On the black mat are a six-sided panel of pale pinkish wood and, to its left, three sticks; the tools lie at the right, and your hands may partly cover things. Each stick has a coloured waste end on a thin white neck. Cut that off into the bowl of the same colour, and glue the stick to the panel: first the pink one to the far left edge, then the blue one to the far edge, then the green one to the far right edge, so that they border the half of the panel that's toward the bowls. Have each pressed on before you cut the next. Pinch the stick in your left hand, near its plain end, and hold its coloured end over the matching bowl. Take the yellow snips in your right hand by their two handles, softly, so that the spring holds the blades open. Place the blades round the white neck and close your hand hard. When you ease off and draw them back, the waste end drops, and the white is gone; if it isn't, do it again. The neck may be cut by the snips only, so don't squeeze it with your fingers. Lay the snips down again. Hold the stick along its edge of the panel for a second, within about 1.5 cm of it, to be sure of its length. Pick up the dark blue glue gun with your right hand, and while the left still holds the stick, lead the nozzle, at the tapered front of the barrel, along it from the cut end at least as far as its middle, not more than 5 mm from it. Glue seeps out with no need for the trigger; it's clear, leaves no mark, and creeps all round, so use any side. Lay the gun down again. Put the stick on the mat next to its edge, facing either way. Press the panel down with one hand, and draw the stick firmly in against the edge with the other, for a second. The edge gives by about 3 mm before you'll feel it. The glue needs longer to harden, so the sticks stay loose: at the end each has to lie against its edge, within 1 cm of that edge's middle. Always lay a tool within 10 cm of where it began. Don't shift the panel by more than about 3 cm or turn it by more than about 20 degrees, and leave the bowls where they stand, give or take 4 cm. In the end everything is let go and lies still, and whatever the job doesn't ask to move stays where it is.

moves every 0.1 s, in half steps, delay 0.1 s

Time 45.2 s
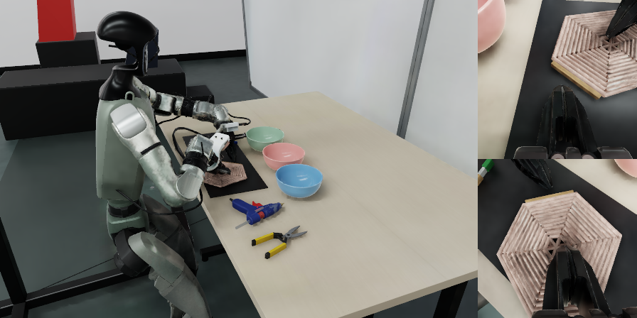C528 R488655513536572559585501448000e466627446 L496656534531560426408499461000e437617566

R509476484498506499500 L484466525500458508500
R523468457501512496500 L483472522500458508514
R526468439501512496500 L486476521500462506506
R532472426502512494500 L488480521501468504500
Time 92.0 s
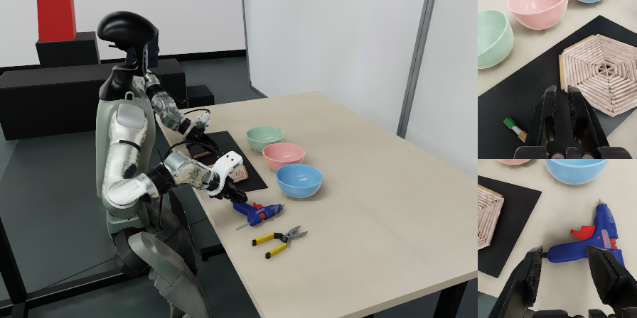C528 R501647467560565547560503420052e440614419 L482646534581555482470512405015e419599575

R543488417500506494515 L464500523493468502500
R542488414500506494514 L462502524493468504500
R541490416498506493508 L462504524493468504500
R540490414498506493513 L464502525493468502507
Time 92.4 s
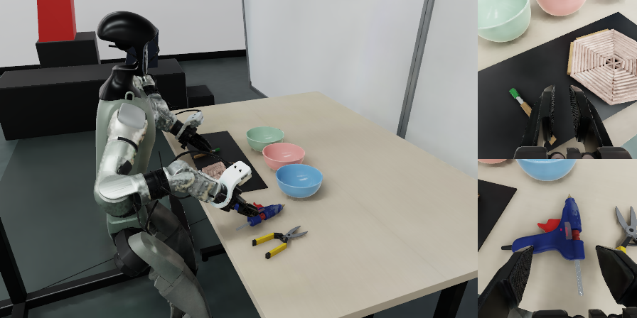C528 R506647457561564547559504419069e438611418 L477647537582556493486507401017e416599575

R537492415498504493512 L464502523495468503507
R535494416497504495507 L466502523494472505500
R526492441497504495500 L477500516497480503500
R523492450497504495500 L478502512497482503500
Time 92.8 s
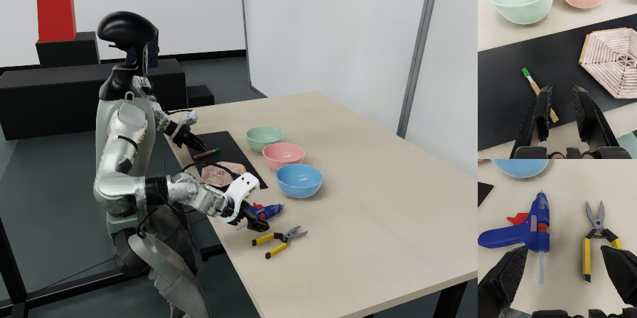C528 R510648444562563547558504418081e438609417 L472647541582558505504503400023e413599575

R521492456497504495500 L478504510496482505500
R522494454497504495500 L476506510496482505500
R520492460497504497500 L479504508496482505500
R516492465 L479504506496486505500
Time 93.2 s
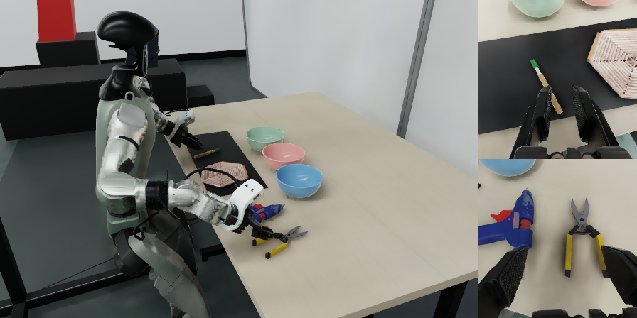C528 R513648438563562546557503418081e440609417 L469647543579559513515502401023e413600574

R515490469 L484502506497488503500
R512490474 L486504504499492504500
R513490477497502495500 L486504506499490504500
R513494477497502495500 L484504504496488505500
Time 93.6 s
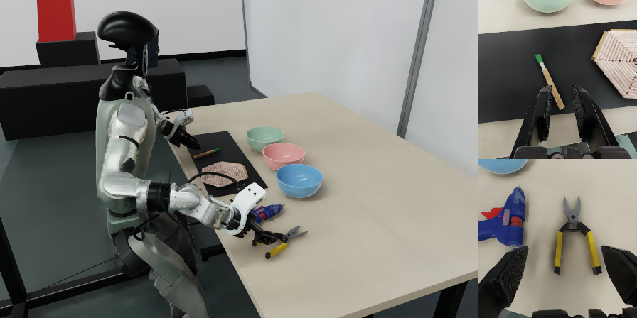C528 R514649434563562546557503418081e441609417 L468648544578560517521501402023e412601574

R514494473497504495500 L482504505496486505500
R511494476 L484504504496488505500
R509492482 L487504502498492506500
R510490488 L489504501498496506500
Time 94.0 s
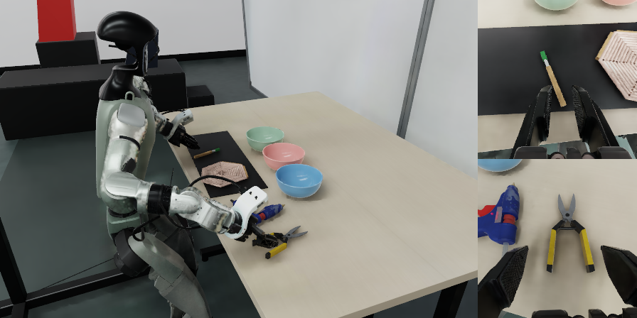C528 R515649432564562545556502417081e441609417 L467648545576561521527499404023e412602574

R507490490 L490504499
R507488490 L489504501
R507488490 L491504502
R507488490 L491502502
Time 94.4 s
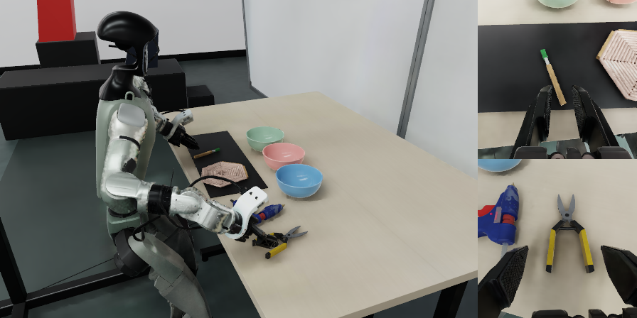C528 R515649432564562545556502417081e442609417 L466648545576562521528499404023e412603574

R504492493 L494502500
R502496494
L499498496
L501496496
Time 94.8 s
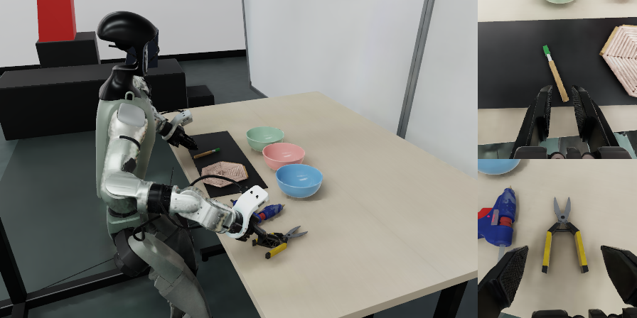C528 R516648431565561544555501417081e442609417 L465649545574563522529500404023e412602574

L501498496
L502498494
L501498496
L501498496
L501498496
L501496498
R507516504 L502512499498500499505
R514532508 L503526497498500499505
R514546510 L503540503
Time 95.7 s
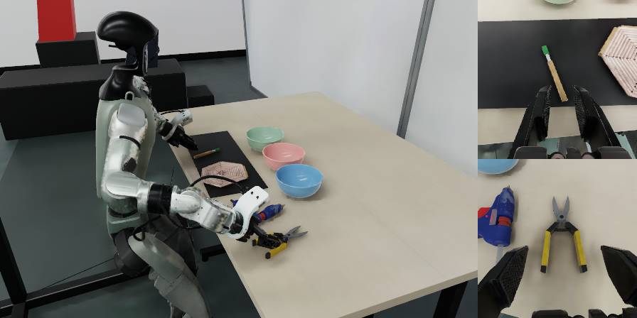C528 R517649431566561544555501417081e442609418 L466649544575563521528498404027e412603574

R508554507 L502550515506498502500
R503544505 L501542517508498500500
R501532504 L499534516508498502500
R498518506 L497522516508498502500
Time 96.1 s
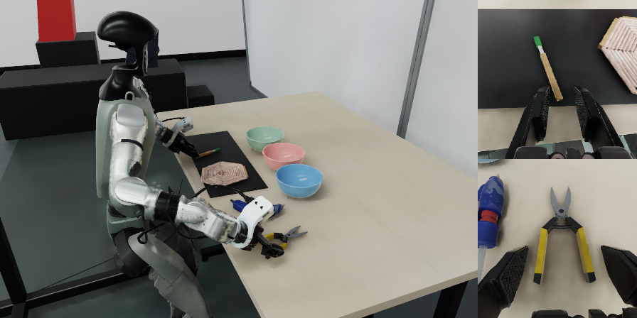C528 R519656432566562544555501416081e445613420 L466654543575563520528497404028e412608573

R500508506 L497516516508498502500
R500504508502498499472 L498512514506498502473
R502502509502498499472 L498512514506496502473
R502502509502498501483 L498512514505496504485
